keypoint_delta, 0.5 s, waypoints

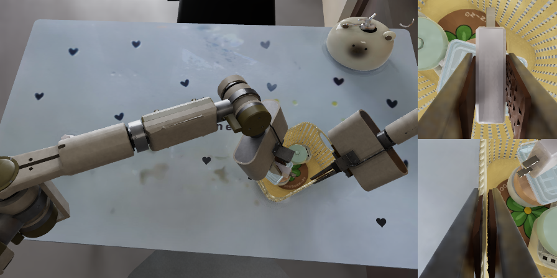R 214 763 221, -61 76 -23, -46 -11 88, 2. L 122 763 249, 36 92 -16, -46 3 -89, 17. Camera 849, -5 92 39, 100 5 0

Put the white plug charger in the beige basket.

R500501499499499504503500496 L500500500493500487508499514
